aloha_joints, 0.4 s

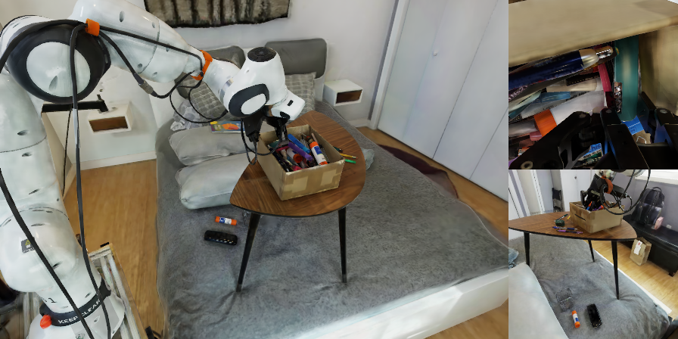R joints 3 9 1 -114 16 148 21, 686 66 92, 40 17 -90, 40 85 33, 20. Camera 138 -533 552, 47 66 -58, 81 -58 -1
[0.047, 0.160, 0.021, -1.998, 0.285, 2.589, 0.372, 0.25]

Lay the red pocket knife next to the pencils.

[0.073, 0.333, -0.063, -1.522, -0.012, 2.129, 0.607, 0.00]
